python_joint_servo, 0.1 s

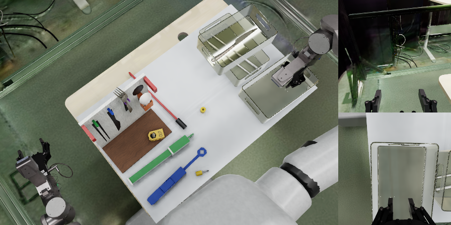R joints 58 103 -95 -84 8 -24 56, 197 -574 138, 0 17 -99, 100 -5 -1, 28. L joints -2 14 10 -77 -11 3 -1, 577 246 120, 95 -13 -27, -14 -99 -3, 70. Camera 109 34 1206, 23 -20 -95, -64 -77 0
right.servo_j([1.008, 1.799, -1.654, -1.466, 0.139, -0.414, 0.971])
right.gripper.move(0.028)
left.servo_j([-0.037, 0.238, 0.173, -1.343, -0.197, 0.055, -0.021])
left.gripper.move(0.070)

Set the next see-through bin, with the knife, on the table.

right.servo_j([1.042, 1.759, -1.580, -1.505, 0.107, -0.305, 1.035])
